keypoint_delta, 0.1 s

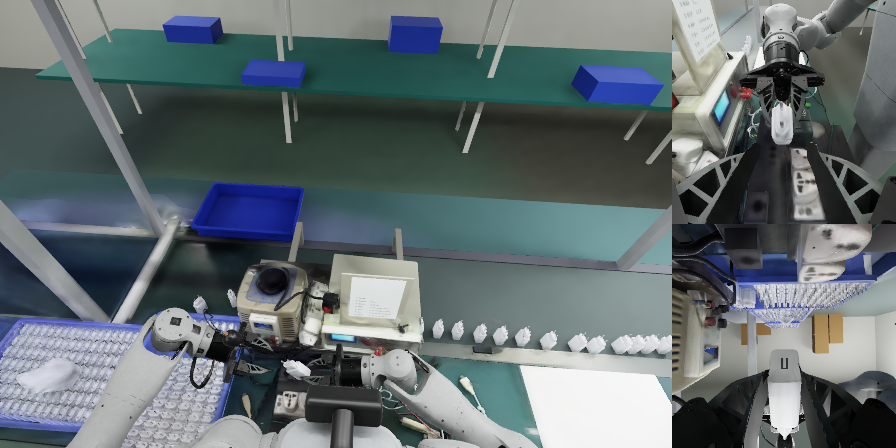R -72 932 356, -96 25 7, -8 -2 -100, 23. L -152 874 365, 87 48 -7, -8 0 -100, 45. Camera 1178, 1 71 70, 100 -2 0

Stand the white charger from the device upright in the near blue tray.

R501501502498500476502501523 L500501499500500494501501503
